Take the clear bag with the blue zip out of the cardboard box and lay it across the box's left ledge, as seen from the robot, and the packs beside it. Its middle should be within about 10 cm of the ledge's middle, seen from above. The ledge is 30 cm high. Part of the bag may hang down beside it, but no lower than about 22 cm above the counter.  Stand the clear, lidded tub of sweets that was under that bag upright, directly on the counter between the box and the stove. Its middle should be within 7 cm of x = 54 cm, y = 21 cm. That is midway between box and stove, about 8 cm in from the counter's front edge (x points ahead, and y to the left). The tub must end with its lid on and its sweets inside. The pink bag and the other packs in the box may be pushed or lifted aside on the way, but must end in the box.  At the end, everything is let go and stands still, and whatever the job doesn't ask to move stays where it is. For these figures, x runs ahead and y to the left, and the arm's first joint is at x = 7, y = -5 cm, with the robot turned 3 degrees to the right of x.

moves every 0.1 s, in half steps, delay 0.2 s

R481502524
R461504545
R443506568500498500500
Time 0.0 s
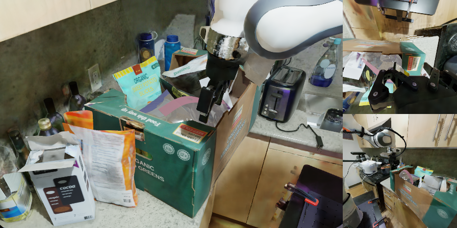C535 R524597384490599506450500413087e636510328

R448504565
R443506574
R439506581502494499500
R433502590502494499500
R446500572502494499500
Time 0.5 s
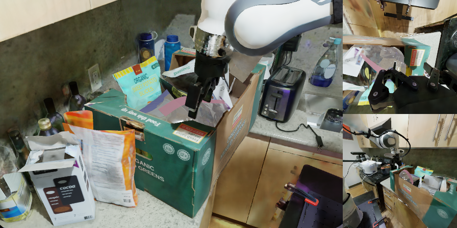C535 R517599392489599505450499414087e628510333

R443502576502494499500
R440504579502494499500
R433504588504494499500
R447502573502494499500
R443510574503494497500
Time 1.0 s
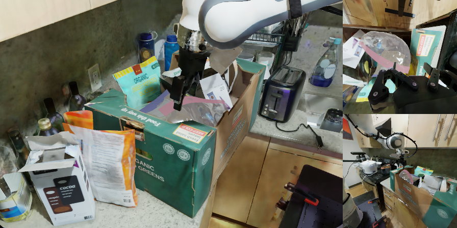C535 R507600403489599505451499413087e617510341

R444516572503494497500
R444516572503494497500
R453514560503494497500
R458514555503494497500
R464512548503494497500
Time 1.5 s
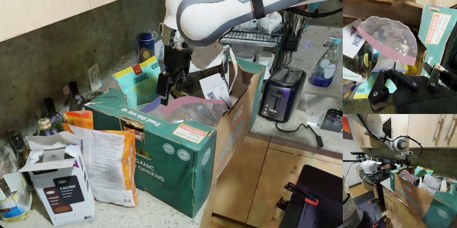C535 R498603413489599505453499412087e606512348

R469512546503494497500
R475510541503494497500
R480508538503494497500
R483506533503494497500
R484504531503496497500
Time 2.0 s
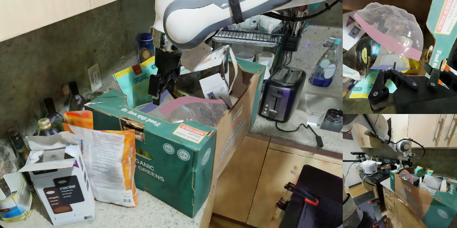C535 R493607418490599505454500411087e600515352

R486502529
R486502529
R489502526
R494500523
R497498520
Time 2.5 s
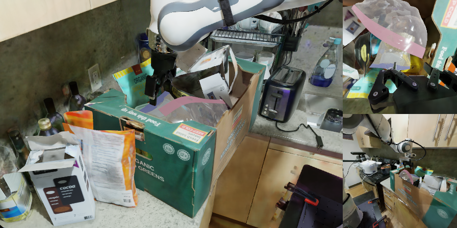C535 R491608421490599505455500411087e597517354

R499494518503496497500
R500494516503496497500
R501494513
R502498507
hold
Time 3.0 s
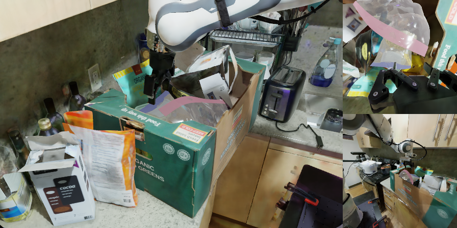C535 R490608423491599506456502410087e596517355

hold
hold
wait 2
R501528498499500496500
R502558499498500493500
R502586501499500489500
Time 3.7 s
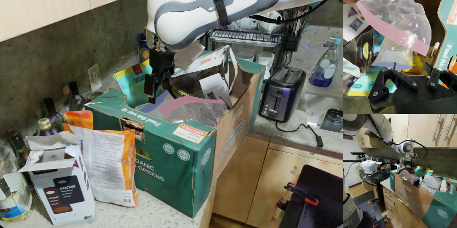C535 R490608423492600506456502410087e594518356

R500572500498500491500
R498578501502500492500
R493578502504502493500
R491568502506502493500
R493566502511504489500
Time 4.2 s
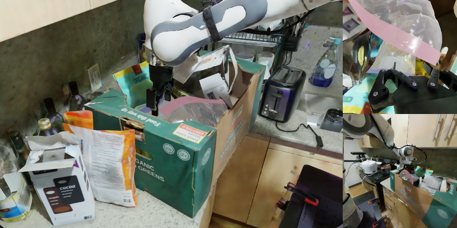C535 R492622424500600504458504409087e590521359

R493562502515504483500
R494548507522504481500
R494538509526504482500
R501524513527504482500
R507516519527504482500
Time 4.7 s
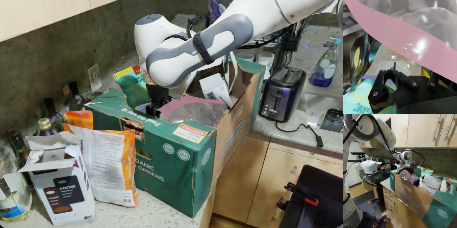C535 R493634425511598513461517410087e584525361

R516508527524504486500
R519506536520504489500
R524504542514506493500
R526504542512506495500
R518506532519504493500
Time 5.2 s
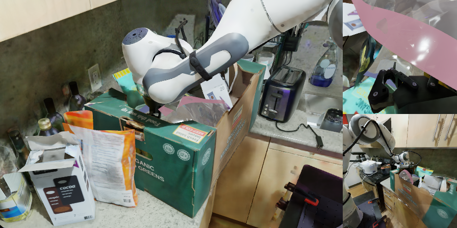C535 R495636428520595526464532412087e580527359

R509508521525504490500
R501510511530502489500
R500514508532502490500
R508502510527502491490
R515488512522502494490
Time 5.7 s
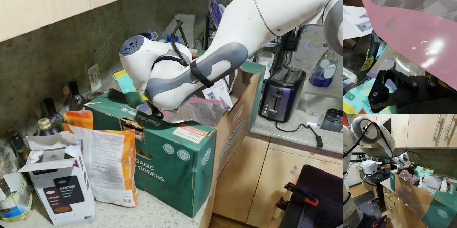C535 R497637433526589539467546417087e578528359

R516468509520502493477
R518458509523502492485
R518446503527502491472
R518436501529502491482
R516430494527502493470
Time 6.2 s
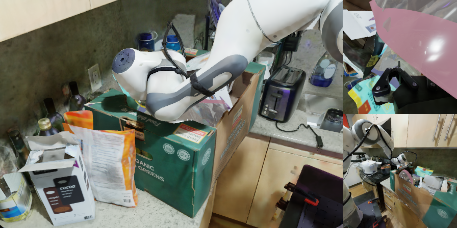C535 R497634434531581550471558424062e576529356

R517428492527502493479
R517432490524502494467
R516440488524500494476
R515460490515502498468
R513476491510500501476
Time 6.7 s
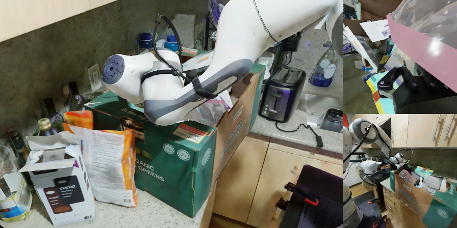C535 R498624433536569562476571434023e576528352

R510482492506500502480
R510484494505500503481
R510484492503500503481
R510484492503500503481
R510486492
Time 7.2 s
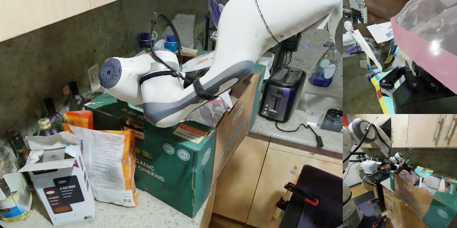C535 R499622433537567564477573436019e576527351

R510488492
R508492492
R505496495
hold
hold
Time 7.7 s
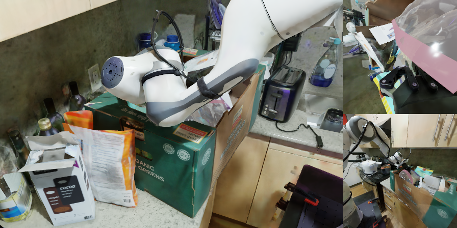C535 R500620432537567565476574437018e578526350

R498506501
R496506501
R496506501
R496506501
R496506501
R496504501
R496504501
R496504501
R496504501
R495504503
R497504503
R505474503509502496490
R515444504517504492490
R519410505522506494490
R521380508525508498490
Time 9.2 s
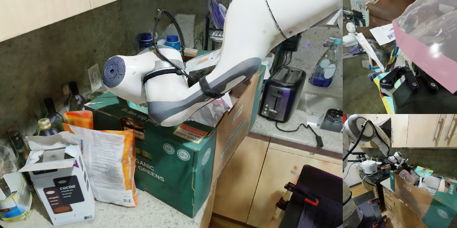C535 R501619432537565566476575439018e579525349

R515362506515506512490
R511356507506504524490
R511360507495502534490
R509370506485500541490
R510392501474498543490
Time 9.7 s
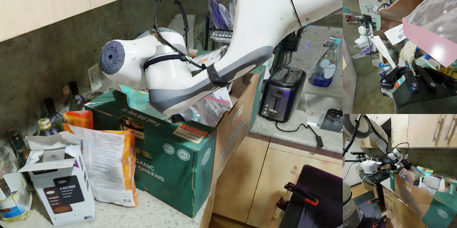C535 R500600434533562571469578446017e586521347

R513410497468496543490
R517430492461492537490
R517444490456488534490
R518454488452484531490
R516458488453482529490
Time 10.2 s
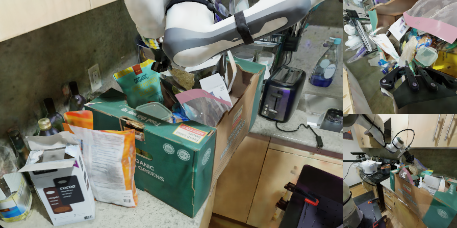C535 R501583436513579559451557434017e600514347

R514460487453482529490
R510460486455482529490
R506462485454482531490
R504462486454482531490
R499464487454482531490
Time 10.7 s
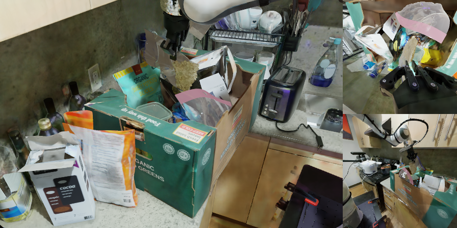C535 R504577436494594534450527418017e608512348

R495464488455480529490
R493466486453478527490
R492468483452478526490
R487472486452478526490
R482478489452476524490
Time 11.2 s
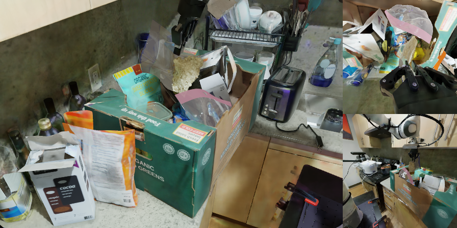C535 R506574435474596505456493410017e611512350

R477482492452476524490
R473484493454476525490
R471484492453476527490
R471482492453476527490
R468482487453476529490
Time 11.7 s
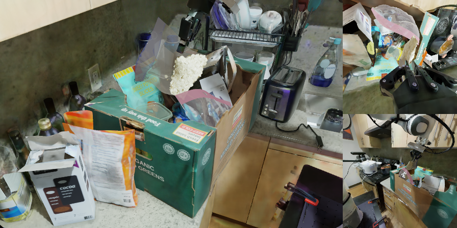C535 R507574434462589474469462413017e607514356

R466482487453476529490
R461484483452476531490
R460486479452474531490
R457488476452474533490
R454488469452474533490
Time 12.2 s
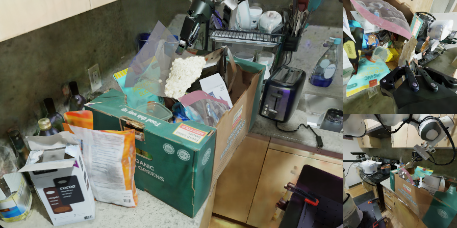C535 R505575432454571447485435426016e599520366

R450490462452474533490
R449490457451474535490
R440494445452476531490
R434498439458480526490
R440494447465484522490
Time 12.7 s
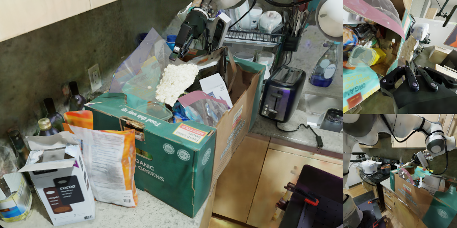C535 R499579425452546425504416446016e592528376

R439494442468484518490
R439492440468486518490
R439490440468486518490
R443506443471488517490
R448516447474490514490
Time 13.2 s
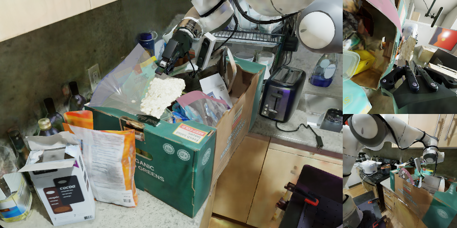C535 R488586414455529415512408462016e586535381

R457514460478492511490
R467514470483496510490
R473512478487498509490
R475508485489500510490
R477508486490500508490
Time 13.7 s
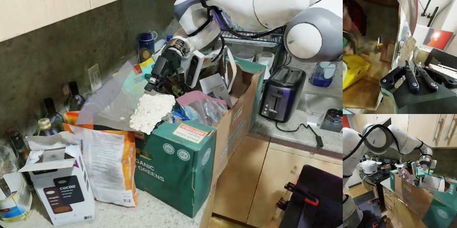C535 R482594407459521411514405471016e582540383

R478510490492500508490
R480508490494500509490
R484500491493500511490
R486502492495500509490
R486506492495500509490
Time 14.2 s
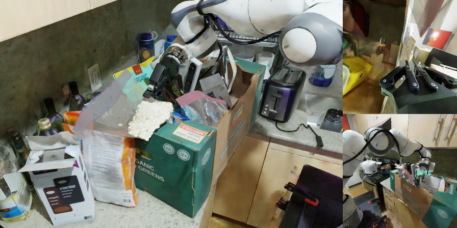C535 R481598406459520411513405473016e580542383

R486512492495502509490
R486512492496502507490
R486512492496502507490
R486510492496500507490
R486508492496500507490
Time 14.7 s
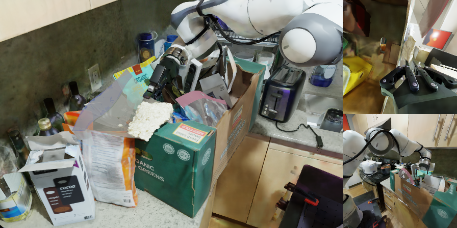C535 R481599406459520411514405473016e580543383

R484508491496500507490
R484508491496500507490
R486508492496500507490
R489504495
R492502498
R496498501
R497496503
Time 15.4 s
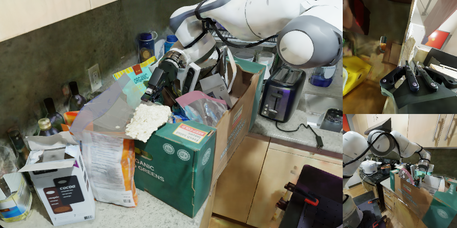C535 R480601405458516411517405475015e579544384

R499494504
R499494504
R499494504
R499494504
R501494504
R501494504
R501494504
R501494504500502500540
R501494504500500500540
R501496502500500500540
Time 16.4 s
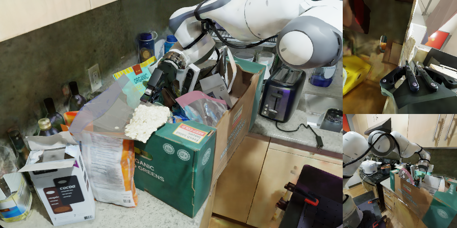C535 R479601405458516411517405474016e579544384

R504494499498500499532
R505494497498498499522
R505496495498498499512
R505496495
R505496495
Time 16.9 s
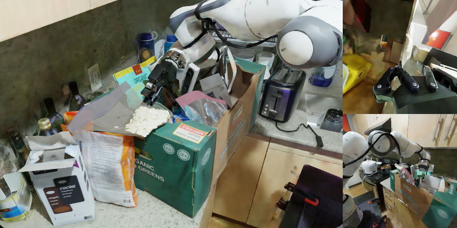C535 R479601406457517411517405473058e579544384

R505496495
R505496497
R505498497
hold
hold
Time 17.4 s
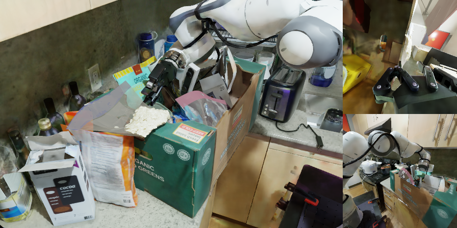C535 R479600405458517411518405474058e580543384

hold
R508500517512508493500
R517498536526514486500
R525498552540520482500
R533496556547524477500
R536496551548528476500
R538500543545530473500
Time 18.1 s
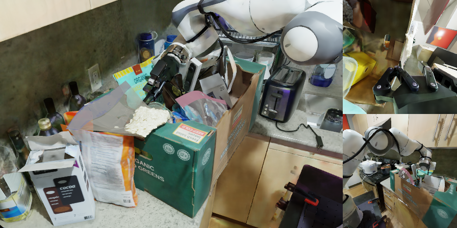C535 R481599413453530417510408461058e582539381

R542502538543530472500
R545506535541530472500
R546506537541530472500
R548504538541532472500
R550502538542532474500
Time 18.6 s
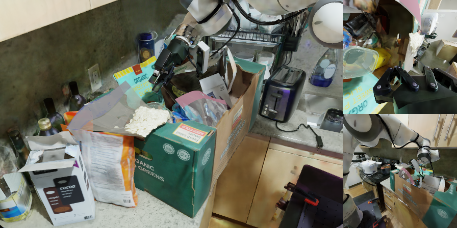C535 R486598423447557437486421440058e589527372

R550500538542530474500
R548506538540530473500
R545510541540530473500
R538530543538530473493
R532544544534532472493
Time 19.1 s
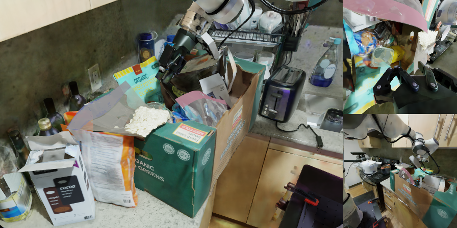C535 R493597433449579464461442428058e596520362

R521566545533532469488
R514580547531532469493
R509582546531530471486
R507576545528528474492
R503568544525522478494
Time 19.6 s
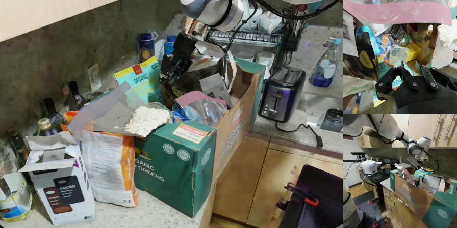C535 R497607441461591490438465430041e597518358

R503548536519514484500
R501538533516512486493
R502532532516510488493
R501528529516510488494
R499526527516508488500
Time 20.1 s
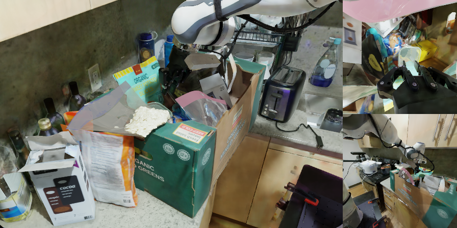C535 R497616445470595502426478436027e593519358

R498526524513506489500
R498524524513504489500
R498522524513504491500
R497522526513504491500
R496516524512504493500
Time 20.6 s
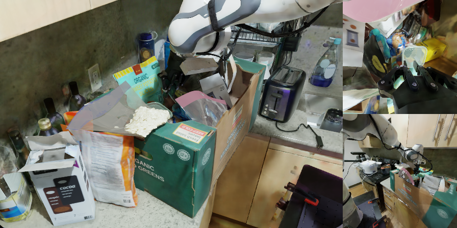C535 R498620447475597507422484439027e590521358

R494510521510500494500
R493506517510498494500
R493502517509498496500
R493500517509498496500
R493500517509498496500
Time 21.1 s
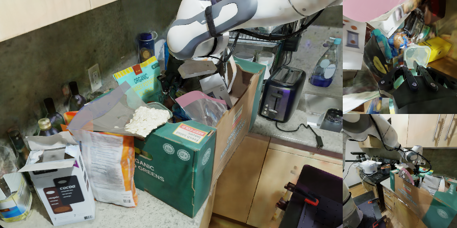C535 R498622448477597509420487441027e589521358

R494502513507498498500
R495502509
R496502507
R499502504
hold
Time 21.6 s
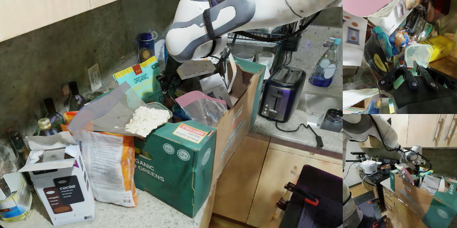C535 R497622450478597512421490440027e587522358

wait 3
R497524503493496496500
R494544507489494495500
R494554509485494494500
R489558510485494496500
R486552507484492498500
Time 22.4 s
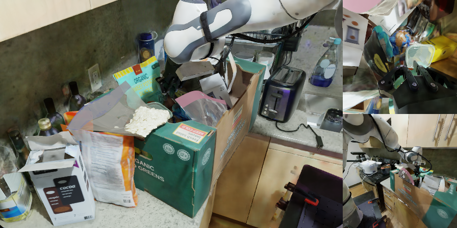C535 R497626451481598511421491440027e585524359

R485544502484492498500
R484534500485492500500
R484526498485494500500
R485520494487494503500
R488518493489496503500
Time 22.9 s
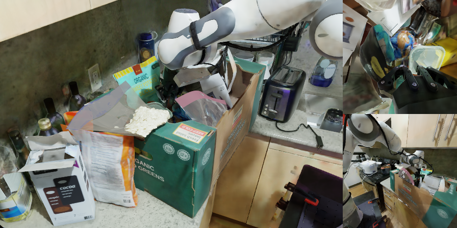C535 R497635453485599506422492439027e580529363

R488518491489496503500
R489520489489496503500
R490516489489496503500
R490510491491496504500
R490508489490496506500
